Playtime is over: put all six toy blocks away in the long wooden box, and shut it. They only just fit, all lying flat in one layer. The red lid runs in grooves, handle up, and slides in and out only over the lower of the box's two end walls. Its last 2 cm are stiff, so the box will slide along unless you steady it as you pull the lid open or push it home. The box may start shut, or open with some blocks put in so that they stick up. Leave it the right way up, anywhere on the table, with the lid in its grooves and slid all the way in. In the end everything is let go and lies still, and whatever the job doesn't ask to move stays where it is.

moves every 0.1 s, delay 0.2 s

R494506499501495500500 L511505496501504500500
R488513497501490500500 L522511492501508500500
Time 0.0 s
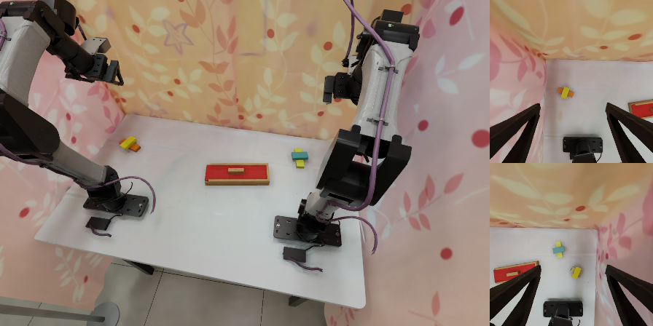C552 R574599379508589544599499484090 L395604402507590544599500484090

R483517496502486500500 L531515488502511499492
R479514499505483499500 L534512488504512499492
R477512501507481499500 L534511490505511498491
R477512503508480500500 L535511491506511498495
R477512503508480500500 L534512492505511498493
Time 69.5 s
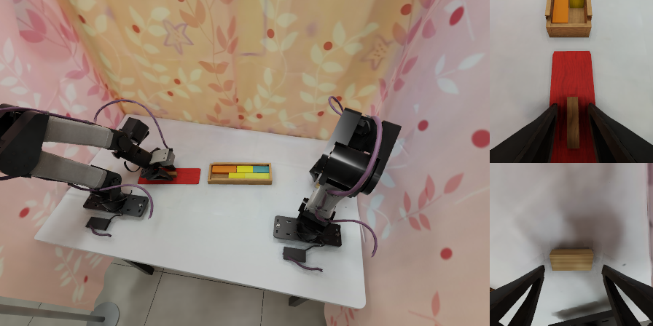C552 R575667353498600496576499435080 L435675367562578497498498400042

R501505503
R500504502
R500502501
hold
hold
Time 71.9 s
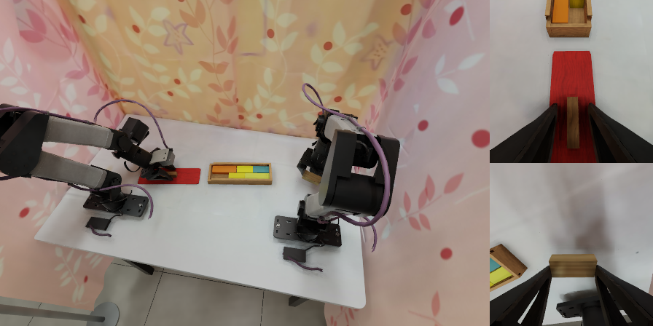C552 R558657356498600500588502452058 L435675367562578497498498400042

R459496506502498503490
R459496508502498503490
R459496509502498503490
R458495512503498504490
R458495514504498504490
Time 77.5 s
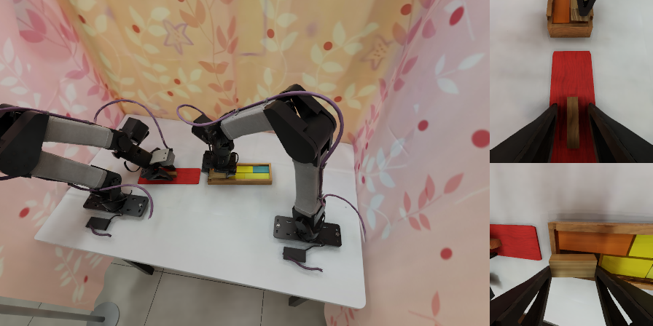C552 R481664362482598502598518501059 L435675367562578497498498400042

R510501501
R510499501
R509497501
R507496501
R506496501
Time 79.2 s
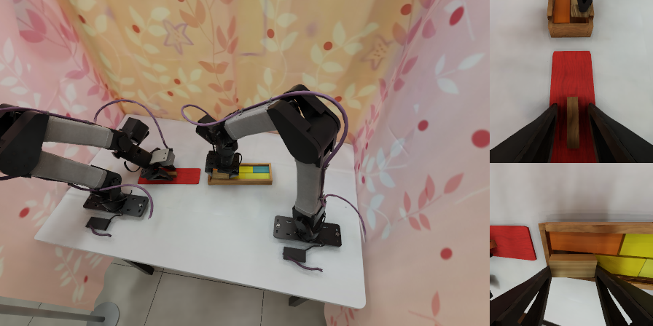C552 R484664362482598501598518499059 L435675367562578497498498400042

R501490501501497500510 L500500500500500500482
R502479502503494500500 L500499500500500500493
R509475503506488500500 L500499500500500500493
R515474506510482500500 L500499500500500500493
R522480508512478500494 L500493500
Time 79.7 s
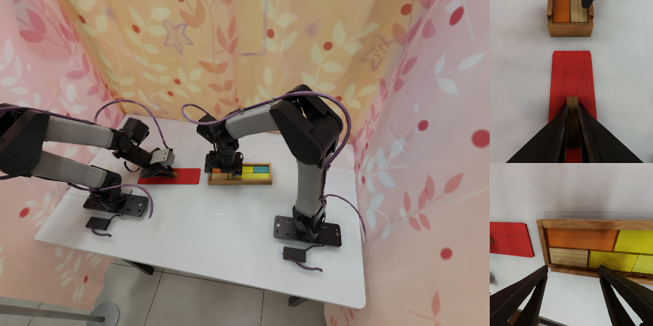C552 R485662361484599500599516502070 L435675367562578497498497400013

R528489506512476498494 L500487500
R529495504511475497491 L501480501
R527495505512474498494 L501475503
R526494506512473500492 L501475502500500501490
R524493507513472502494 L501476500
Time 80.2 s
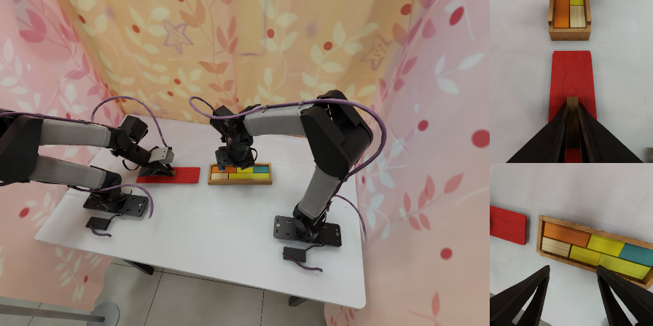C552 R496655362482598509595515528064 L435671367562578497498498400013

R522493508513472504492 L502477498
R520493508513471505494 L503478498499499502490
R518493507513471506493 L508485498
R517492507512470507495 L512491499499499503490
R516492505512469508492 L511501501499498503490
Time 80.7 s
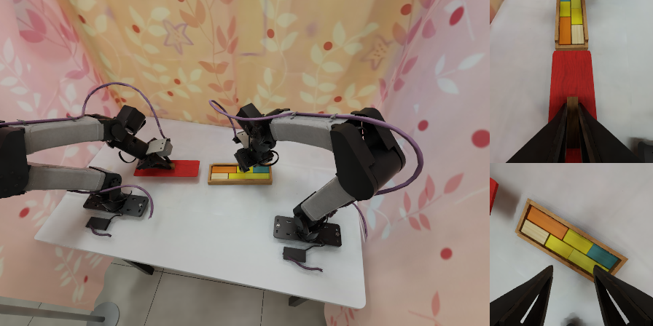C552 R510653364478596517583510554055 L436662367562578497497499400013

R516491505511468508494 L509505505500497502490
R515492503511468509495 L509505509502496500490
R515492501510467510500 L510505509503497499490
R514493498509467510500 L510505507503498499490
R511494496507468511500 L510504507503498499490
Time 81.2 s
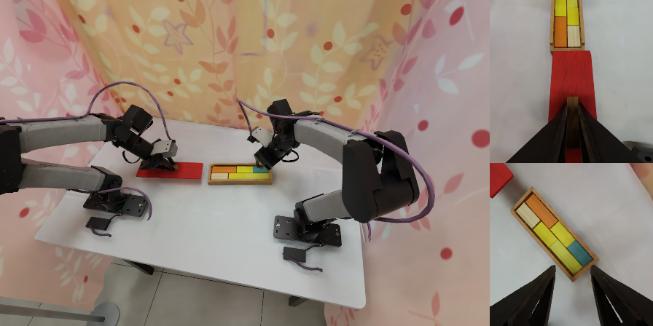C552 R522651368466592521564506576048 L439663366559580494497495400014

R503494495506473510500 L508503507503498499490
R499494497505474510500 L507502506503498499490
R498491499506475511500 L506502506502498499490
R499490502506478511500 L506502505
R496491502505484510500 L505502505
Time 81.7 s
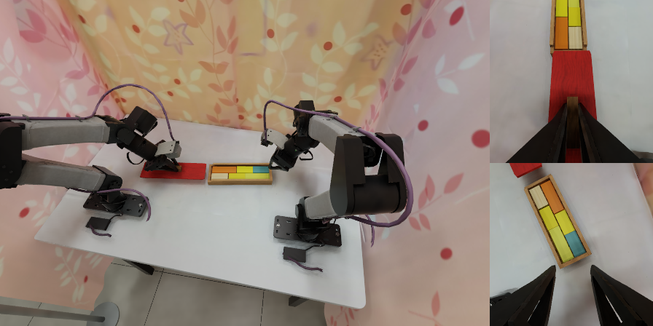C552 R531650367455588515540505591048 L441665366559580495497496400014

R494491501504483510500 L505501505
R495492501504481511500 L505501504503499499490
R498492502503482511500 L505501504
R498492500504480513500 L505502504
R497491499504477515500 L506502505
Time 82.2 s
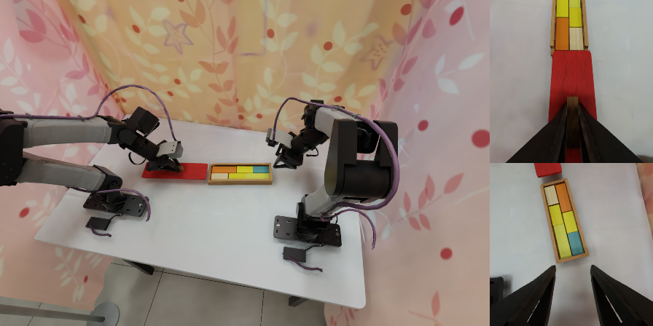C552 R533650369447584510522503598048 L443665366559580495498496400014

R495492499503482513500 L505502504
R492493498502488510500 L504501504
R490492497501493508500 L503500505
R491493499500496507500 L503499505
R492493500499498507500 L502499504
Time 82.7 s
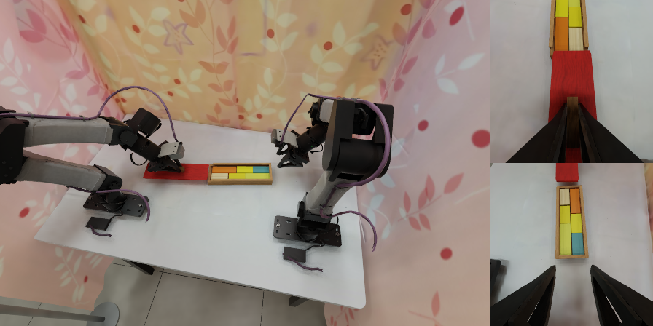C552 R535649369439580501502500600048 L444666366559581495498496400014

R493494501499499506500 L502500503
R494495501498500505500 L501500502
R496497500498500504500
R497499500
hold
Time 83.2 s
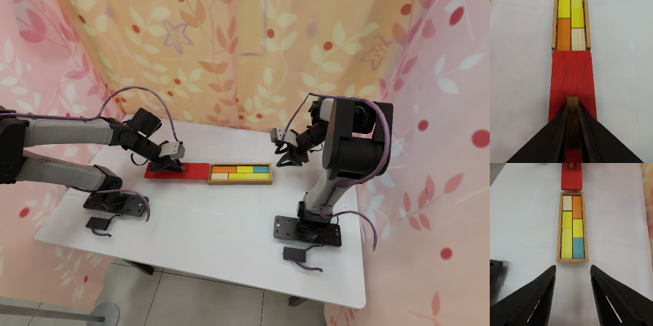C552 R533648369435576499500500600048 L444666367560580497499498400014

hold
hold
hold
R502512500 L502502500
R503523500 L504504500499500501490
R503534500 L504506500
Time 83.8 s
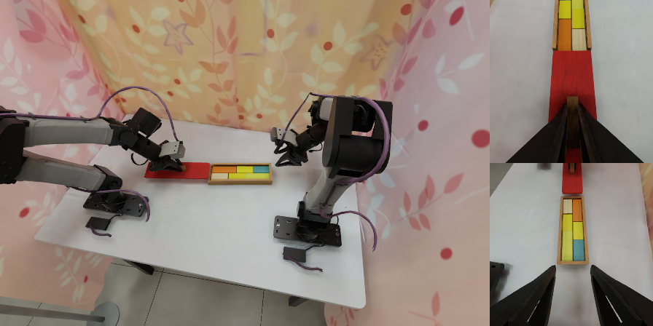C552 R533648369434575499500501600048 L444666368560580498499498400014

R504538500 L503506500
R504528503503500498500 L501504501
R505524505504500498500 L501504501
R505522504504500498500 L501504500
R504522501503500498500 L501505500
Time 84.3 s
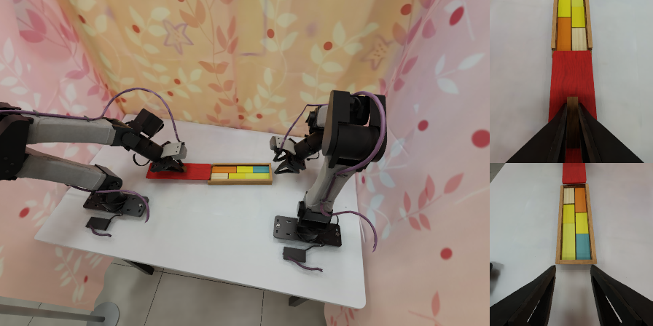C552 R533658369434575497499503600048 L445667368559580497499498400014

R504521500 L501503500
R504518501 L501502500
R504517501
R503516499 L500502499
R501515499
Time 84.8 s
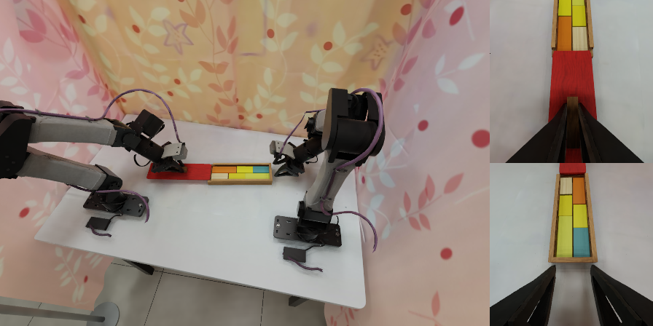C552 R534664369434575498499502600048 L445668368559580497499498400014

R501513498
R500512498
R499512498
R499510498
R500508497
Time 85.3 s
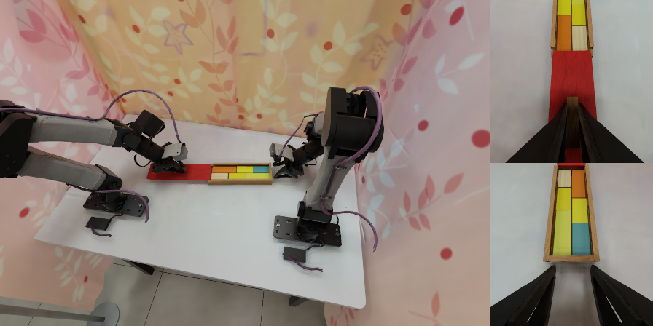C552 R534667370434575499499500600048 L445668368559581497499497400014

R500506497
R500506496
R500506495
R500505495
R500505496
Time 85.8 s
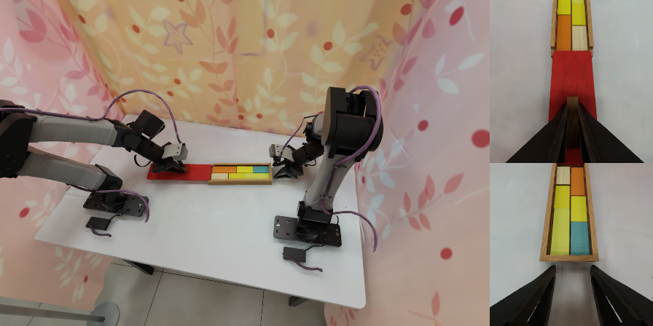C552 R534668370434575500499499600048 L445668368559581497499497400014

R501503498
R501502499
R501502499
hold
hold
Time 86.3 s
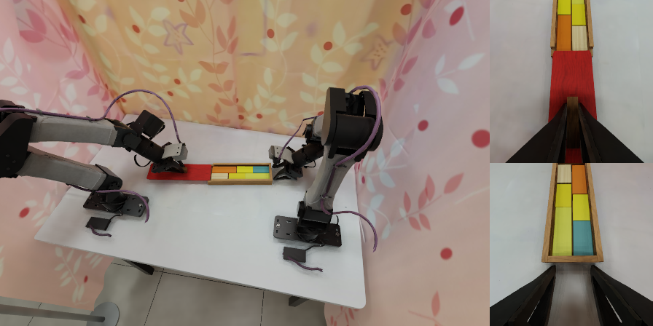C552 R534669369434576500500500600048 L445668368559581497499497400014

hold
hold
hold
L503500500
L506501500500500499490
L509501500
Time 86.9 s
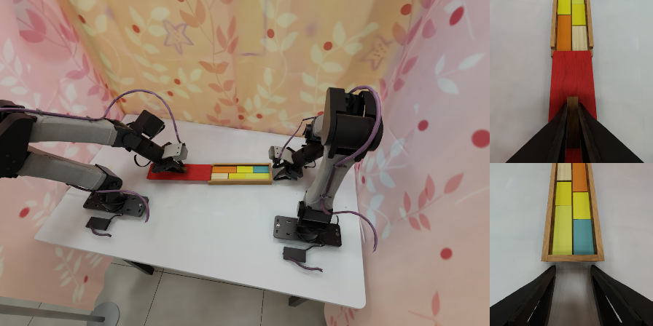C552 R534669369435576500500500600048 L446668367559581497499497400014

L509501501
L509501502500499499490
L509501502
L507500502
L507500502
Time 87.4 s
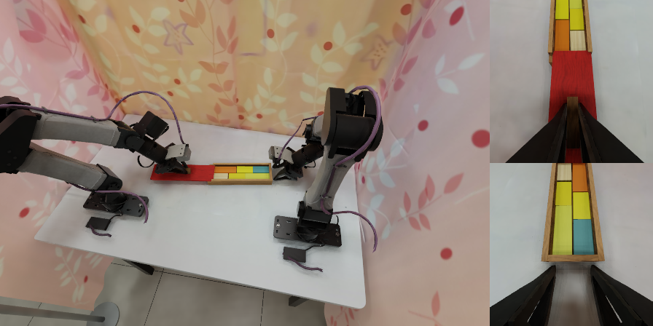C552 R534669369435576500500500600048 L449669367560580496497497400014

L507499503
L509499503
L509498503499498500490
L510498503
L510498503
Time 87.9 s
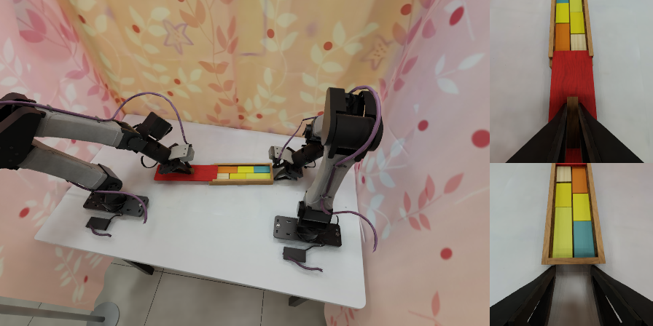C552 R534669369435576500500500600048 L452669367561579497498498400014

L510497503
L510497503
L511497503
L509497503500499499490
L510497503
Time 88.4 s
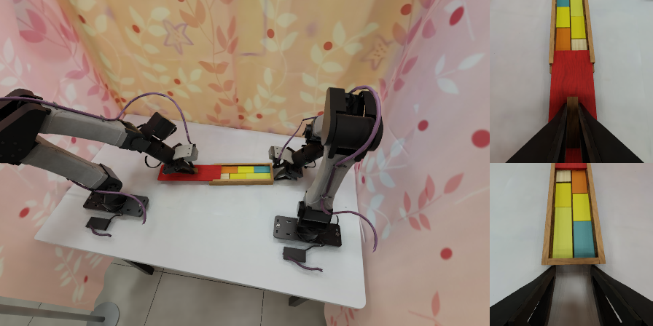C552 R534669369435576500500501600048 L455669367561579496498497400014

L510496503
L512496503
L513496503
L513496503
L513496503
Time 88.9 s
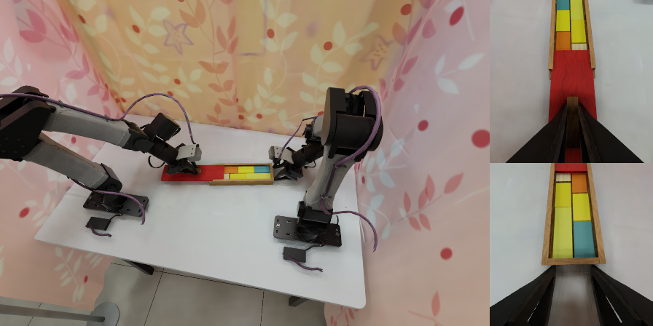C552 R534669369435576500500501600048 L458669367561579497498497400014

L513495503
L513495503
L514495503
L512495504
L512495504
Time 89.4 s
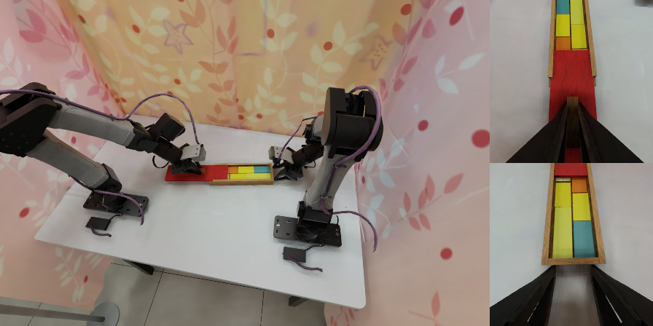C552 R534669369435576500500501600048 L462669367561579497498497400014

L513495503
L514495503
L515495503
L515495503
L515495503
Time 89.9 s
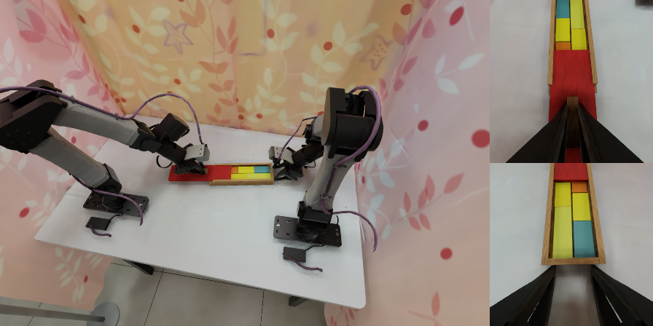C552 R534669369435576500500501600048 L465669367561579497498497400014

L515495503
L515495504
L515495504500499498490
L513495503
L510495503
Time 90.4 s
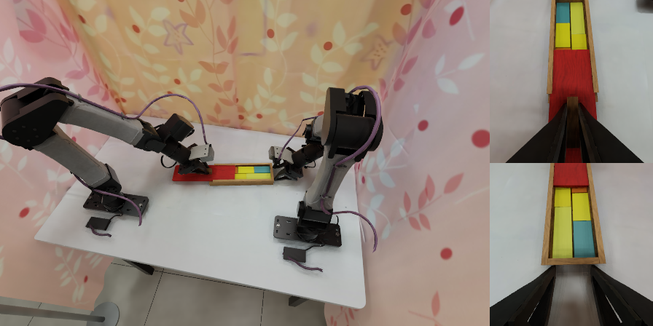C552 R534669369435576500500501600048 L468669367560580497498497400014

L508495503
L507495503
L507495503
L507495503
L507495503
L506495503
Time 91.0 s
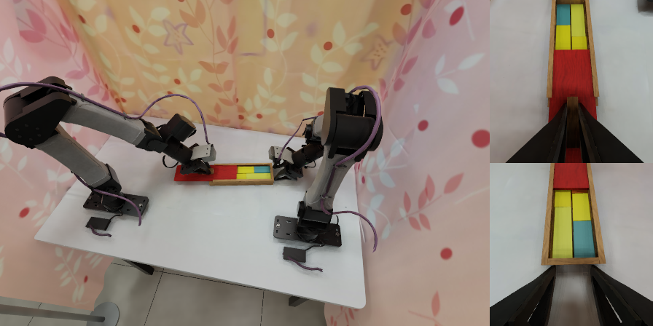C552 R534669369435576500500501600048 L469669367561580497499497400014

L505495503
L504495502
L503495502
L503496502
L503496502
L503496502
L503496501
L502497501
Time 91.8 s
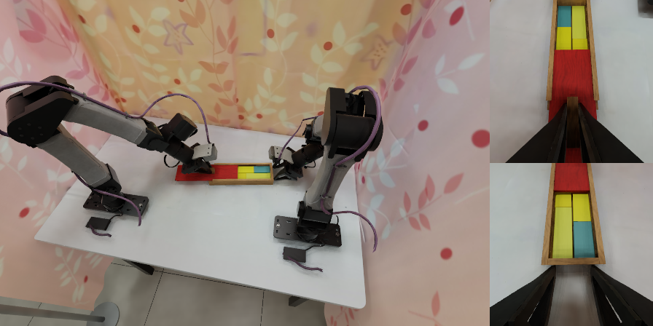C552 R534669369435576500500501600048 L470669368561579497500496400014

L502497501
L502497501
L502497501
L502497501
L502497501
L502497501
L502497501
L502497501
L502497501
L502498501
L501498500
L513498500
L524498500
L536498500
L541499500
L542499501
L541500501501498498490
L541500502501498497490
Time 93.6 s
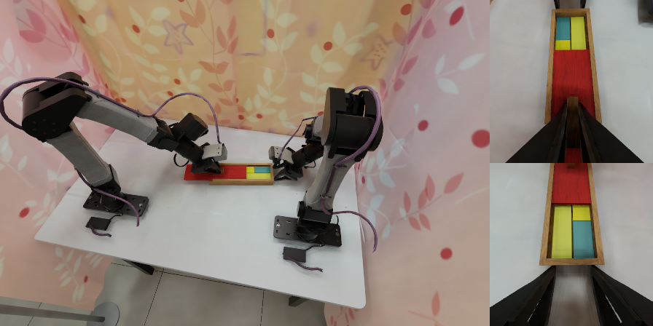C552 R534669369435576499500501600047 L480669368560580496498496400014

L539500502501498498490
L529500503502498498490
L526500503502498498490
L522501503
L519503504
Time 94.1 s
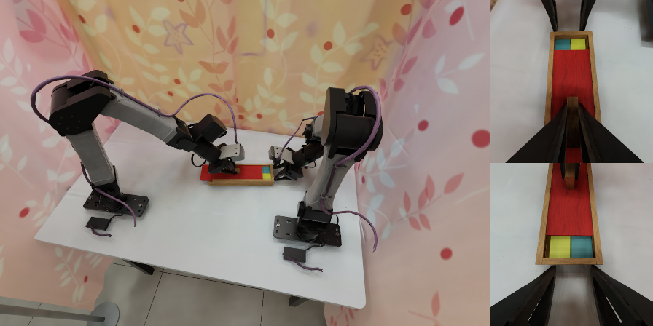C552 R534669369436576499500501600047 L493668367561579495497496400014

L517503503
R498498500 L517502503
R496497499499500503500 L518501502
R496496499499500504500 L519501502
R495496499499500504500 L518501502
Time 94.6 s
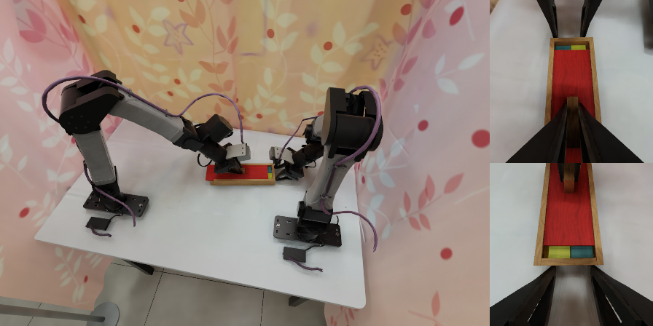C552 R535670370438578500500500600047 L498669368561579495498495400014

R496496499499500503500 L515501503
R497497500 L514501503
R498497500 L514501503
R498497500 L514501503
R497497500 L513501503503499498490
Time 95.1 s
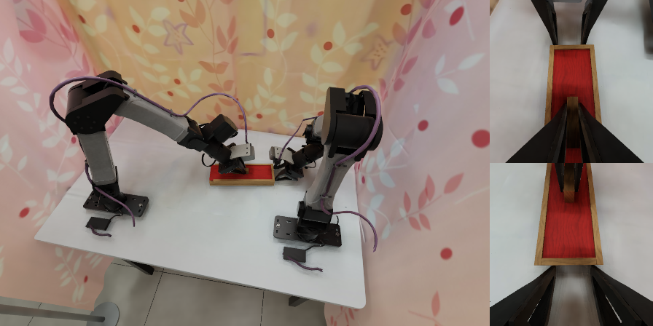C552 R535670369436577499501501600047 L501669368561579495498495400014

R496496500 L512501502503499498490
R496496500 L512501502503499498490
R496496500 L512501502503499498490
R496496500 L512501503503499498490
R496496500 L512501503503499497490
R496496500 L512501503503499497490
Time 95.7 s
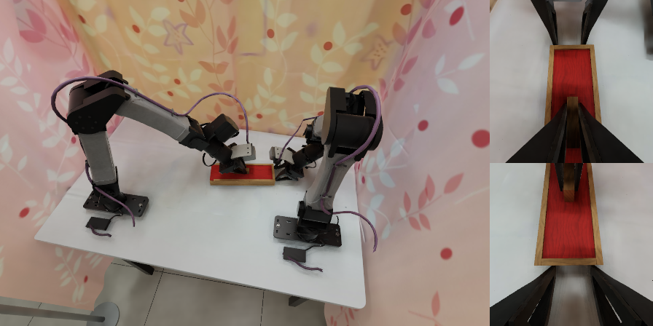C552 R535670369437577499501501600047 L501669368560580495498495400014

R496496500 L506501501503499497527
R496496500 L500500500503499497527
R502487500 L498490500502499498520
R513482502 L486488498500499504500
R521475503502500497500 L474487497499498508500
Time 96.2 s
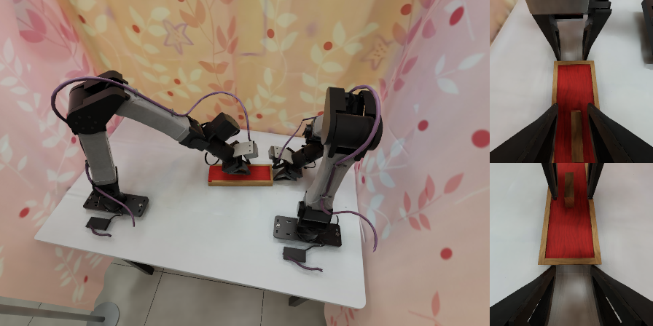C552 R533669369433575498500503600047 L505665369566575497497498400039

R525472502503500495500 L465490498498498510500
R525474500502499494500 L459499497497498512500
R522478497501499494500 L456508497497498514500
R520484495500498494500 L456519498497498516500
R519488494500499493500 L456525497496498517500
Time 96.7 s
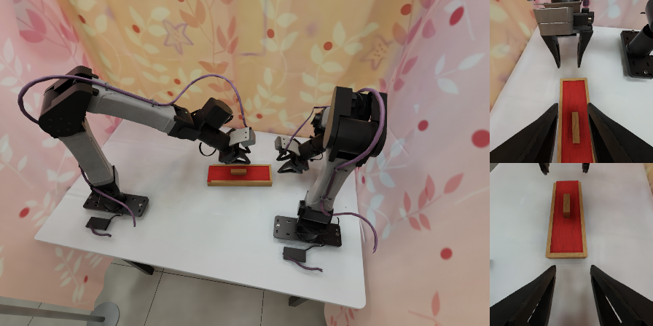C552 R537658371431572500501501600047 L504649368573569498496501400039

R518491495500499493500 L459529496496499517500
R518492497500499492500 L461529496496498516500
R518495498501499492500 L465529495496498516500
R517497498501498492500 L467529495496498515500
R516500497501498491500 L470531496496498515500
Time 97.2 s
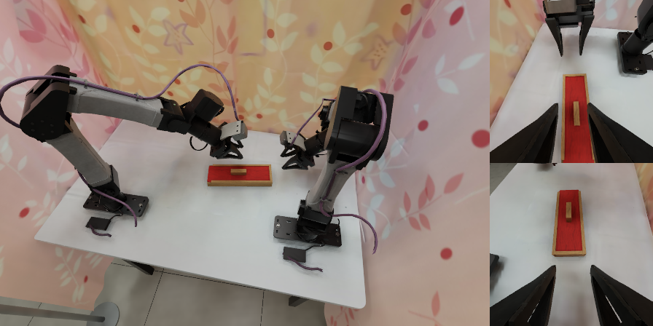C552 R539652370429571499501502600047 L498644369572569498496501400039

R514502498501499491500 L472532497496498515500
R514504498501499491500 L473534496496498515500
R514505499501499491500 L475533496497498514500
R514505499501499491500 L475533496497498514500
R514505499501499491500 L475533497497498514500
